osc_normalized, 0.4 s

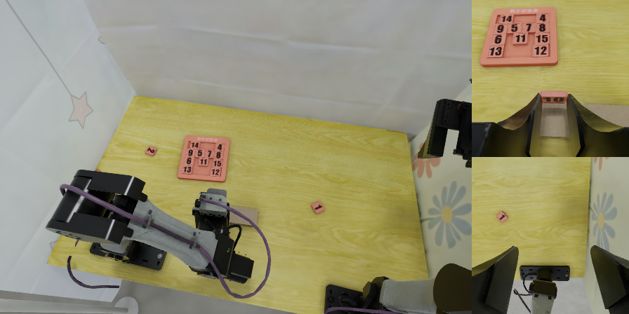R 276 -345 302, 46 2 -89, 1 -100 -2, 87. L 157 107 76, 96 12 -25, 12 -99 -2, 28. Camera -86 -3 781, 48 11 -87, 23 -97 0

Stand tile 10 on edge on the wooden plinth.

[0.000, 0.000, 0.000, 0.000, 0.000, 0.000, -1.00, -0.023, -0.008, -0.072, -0.005, 0.022, -0.008, 0.60]
